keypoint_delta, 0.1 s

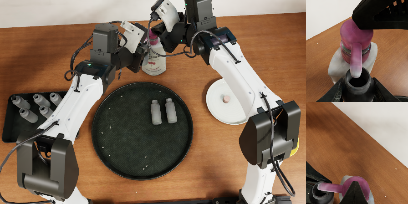R -8 638 490, -71 51 49, 57 1 82, 0. L -45 683 456, 55 55 63, 78 -6 -63, 30. Camera 891, -2 93 37, 100 2 0

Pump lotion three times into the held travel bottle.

R498483504498499496503499503 L500500500476502519523498481
